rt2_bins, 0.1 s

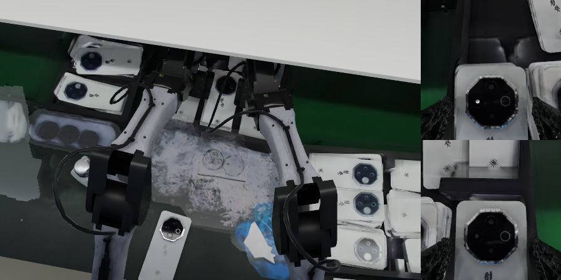R 600 -59 46, 56 -4 -82, -9 -100 -1, 85. L 621 132 49, 60 -5 -80, -12 -99 -3, 85. Camera 102 3 951, 36 5 -93, 15 -99 0

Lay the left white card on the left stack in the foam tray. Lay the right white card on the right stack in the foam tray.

0 128 128 130 128 128 128 25 128 128 130 128 128 128 24
